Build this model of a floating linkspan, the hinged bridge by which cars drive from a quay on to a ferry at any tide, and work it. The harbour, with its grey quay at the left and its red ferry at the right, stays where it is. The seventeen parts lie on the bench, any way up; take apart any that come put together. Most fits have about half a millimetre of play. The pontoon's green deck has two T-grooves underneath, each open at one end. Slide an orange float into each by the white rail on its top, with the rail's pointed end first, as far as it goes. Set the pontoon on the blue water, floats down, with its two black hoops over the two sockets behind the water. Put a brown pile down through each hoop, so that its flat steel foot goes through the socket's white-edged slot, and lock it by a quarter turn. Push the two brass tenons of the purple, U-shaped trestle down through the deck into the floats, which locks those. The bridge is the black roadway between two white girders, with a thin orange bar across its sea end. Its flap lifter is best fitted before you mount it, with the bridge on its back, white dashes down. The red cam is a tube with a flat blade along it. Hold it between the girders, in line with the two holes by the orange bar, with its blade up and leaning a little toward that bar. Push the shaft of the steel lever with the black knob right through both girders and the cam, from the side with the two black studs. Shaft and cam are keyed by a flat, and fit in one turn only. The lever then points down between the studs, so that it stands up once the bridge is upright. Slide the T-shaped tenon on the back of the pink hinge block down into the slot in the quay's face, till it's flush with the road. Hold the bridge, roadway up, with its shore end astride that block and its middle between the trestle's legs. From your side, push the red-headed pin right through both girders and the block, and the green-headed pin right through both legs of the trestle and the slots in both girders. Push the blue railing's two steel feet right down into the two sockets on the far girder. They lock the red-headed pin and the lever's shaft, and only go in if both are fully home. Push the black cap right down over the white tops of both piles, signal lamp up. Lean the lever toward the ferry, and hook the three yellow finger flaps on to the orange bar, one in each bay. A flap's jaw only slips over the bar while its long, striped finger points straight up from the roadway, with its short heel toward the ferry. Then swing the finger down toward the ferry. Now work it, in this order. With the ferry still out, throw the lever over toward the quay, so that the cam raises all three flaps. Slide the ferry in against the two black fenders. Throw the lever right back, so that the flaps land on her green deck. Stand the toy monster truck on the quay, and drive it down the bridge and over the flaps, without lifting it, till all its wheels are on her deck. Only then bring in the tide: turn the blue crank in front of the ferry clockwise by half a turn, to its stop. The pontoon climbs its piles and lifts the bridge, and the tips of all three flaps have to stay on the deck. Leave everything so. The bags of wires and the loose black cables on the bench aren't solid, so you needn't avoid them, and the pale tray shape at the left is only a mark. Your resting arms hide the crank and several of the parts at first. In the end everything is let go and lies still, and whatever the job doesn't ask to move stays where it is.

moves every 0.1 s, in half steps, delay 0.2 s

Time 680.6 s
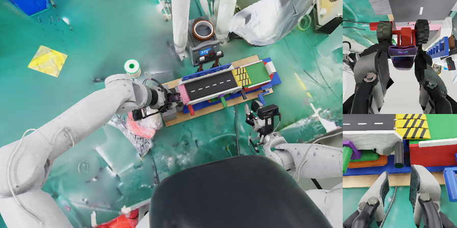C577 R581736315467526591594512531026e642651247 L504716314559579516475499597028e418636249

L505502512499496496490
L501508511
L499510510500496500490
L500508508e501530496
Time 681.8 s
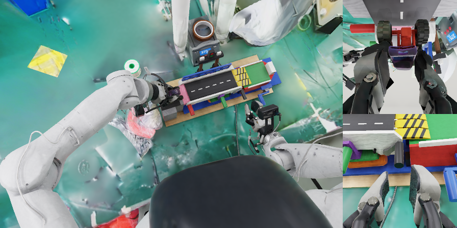C577 R581736315467526591594512531026e642651247 L505719319558579519470499595028e419646248

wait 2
L498508499498500508490
L498514499496502514490
L504510501497502512490
L504510501497502510490e515518506
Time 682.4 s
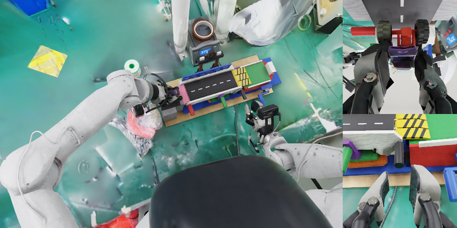C577 R581736315467526591594512531026e642651247 L504720319555582518470499595028e420647249

L502512501497502510490e514524504
L506508500496500505490
L504506499
L502508501
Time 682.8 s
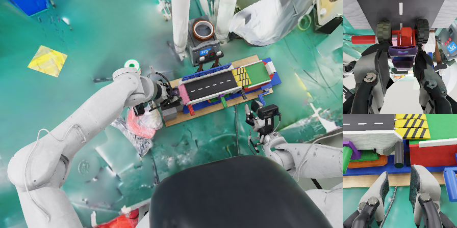C577 R581736315467526591594512531026e642651247 L504722319550585516471499596028e423648250

L502506501e501518496
L502502499e501516496
L505500497
hold
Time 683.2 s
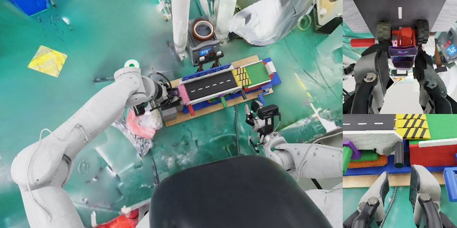C577 R581736315467526591594512531026e642651247 L504723319549586516471499596028e423650250

hold
L502498499500500500514
L502498501500500500511
L502500501500500500509
hold
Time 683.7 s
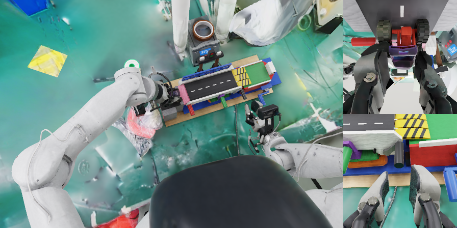C577 R581736315467526591594512531026e642651247 L504723319549586516471499596037e423650250

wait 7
L486478496
L475458491
L467424493
L465404490e463486477
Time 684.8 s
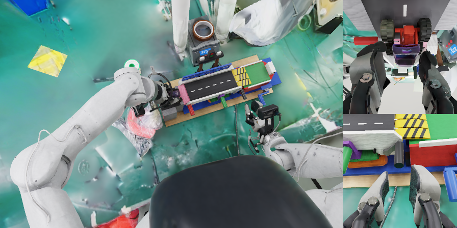C577 R581736315467526591594512531026e642651247 L502720318549586515471500596038e421649248

L452422493507512506500e464494473
L442452490510520509500
L448476492509518511500
L448482494511522513507
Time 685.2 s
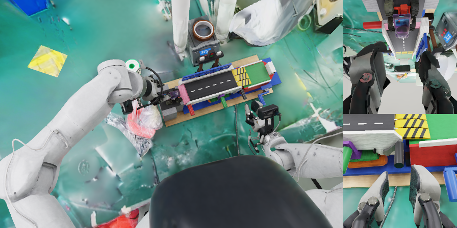C577 R581736315467526591594512531026e642651247 L493706316546587514478496597038e415646245

L442490490512530516507
L430492491514530518508
L430492489513530520500
L431490487512528518507
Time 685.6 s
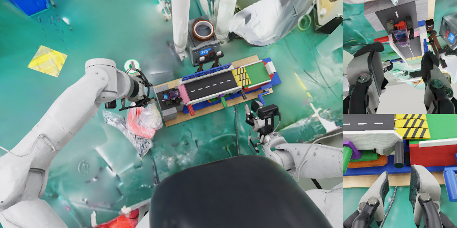C577 R581736315467526591594512531026e642651247 L480704314539591514498486599045e410641241

L431490487510524515505
L435494488509520513500
L427492488511524520500
L421492487513528522500
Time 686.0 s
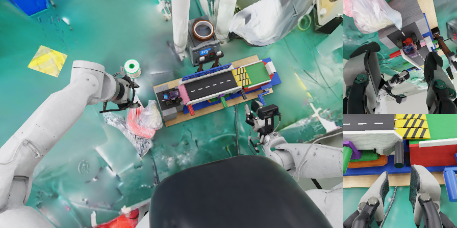C577 R581736315467526591594512531026e642651247 L468702312532593515518479596051e405632237

L448492492506516514500
L453494491507516512507e498458485
L445496487510528517507e494462478
L427492486511528520508
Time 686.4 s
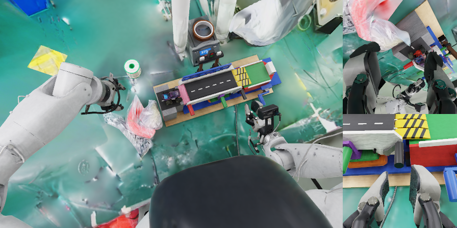C577 R581736315467526591594512531026e642651247 L457701311524595517535475590054e403619233

L428492484510526517505
L447494488507518512500
L447494488507518512505e495466474
L437492487508524515505e496458470
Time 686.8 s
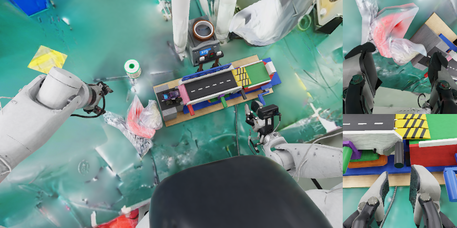C577 R581736315467526591594512531026e642651247 L443700309515597521554474580062e401614227

L439492487507518512500
L445492489509520513500
L441494488512528518500
L431492485513530520500e492476462
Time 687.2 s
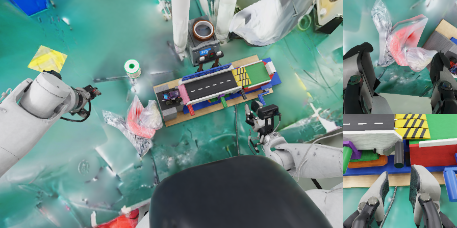C577 R581736315467526591594512531026e642651247 L432698307510596526569475568066e399609221

L429492485511530520500e491480458
L428492484510526517500
L428492484511522513500
L438494485508518510500
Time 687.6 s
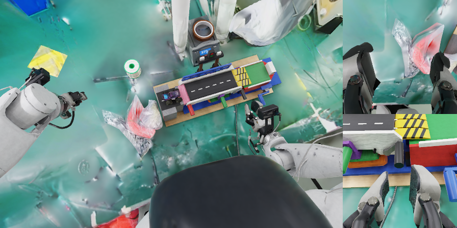C577 R581736315467526591594512531026e642651247 L418696305503594533586481548066e397606214

L437494487508522515500
L433492488512528518500
L433494486512528518500e479524447
L444496487510524515500e482528453
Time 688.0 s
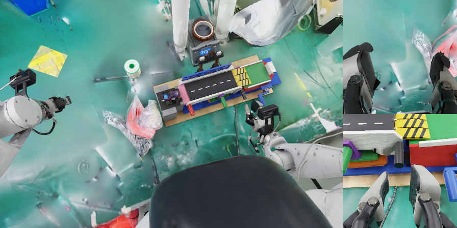C577 R581736315467526591594512531026e642651247 L404695303499592540595488530066e394607206

L465496492508516508500
L471496494506512508500
L471496494504510507500
L473498493503508505500
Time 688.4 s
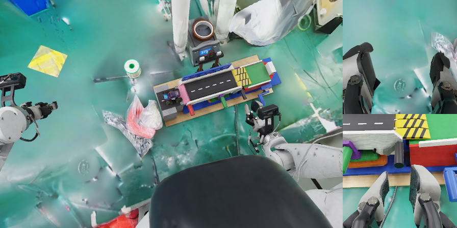C577 R581736315467526591594512531026e642651247 L396694302497589546599496515066e392611199

L477498494503506503500
L481500495503506503500
L485500496
L486498496501504502500
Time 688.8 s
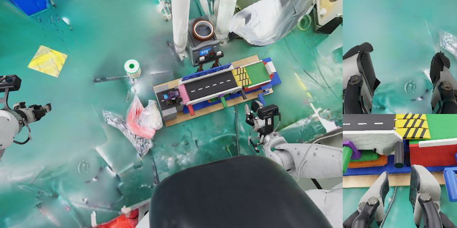C577 R581736315467526591594512531026e642651247 L391694301497587548600498509066e391612196

L484498498501504504500
L485500496501504502500
L488500497e497512489
L492500498
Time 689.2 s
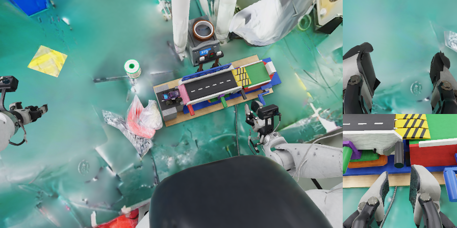C577 R581736315467526591594512531026e642651247 L389693301497587550600500506066e391613194

hold
hold
hold
R470466502492500498511
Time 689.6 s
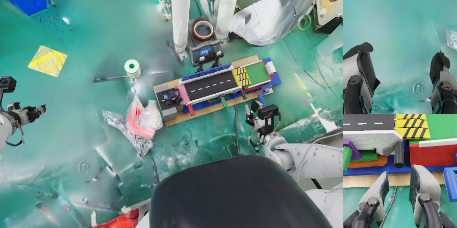C577 R581736315467526591594512531026e643651247 L388693301497587550600500506066e390614194

R441432503485498496511
R421404509482498499516
R421406509480498497511
R412410509482496497517
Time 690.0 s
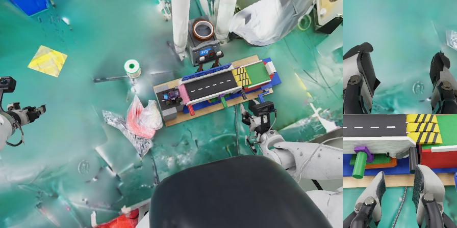C577 R574729314467536587594511531038e644648244 L388693300497587550600500506066e390614194

R408414510484496498512
R414430510484496498519
R419444507484496498513
R428454507484496498508
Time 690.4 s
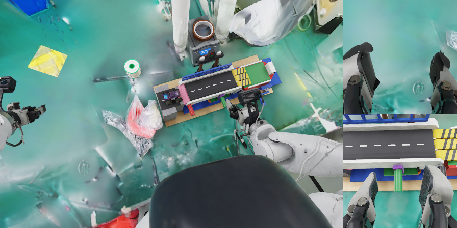C577 R556713316468552579595512530061e644645245 L388693300497587550600500506066e390614194

R451468505492496500500
R451474505494498500514
R441484503486498496513
R421474507486496496508
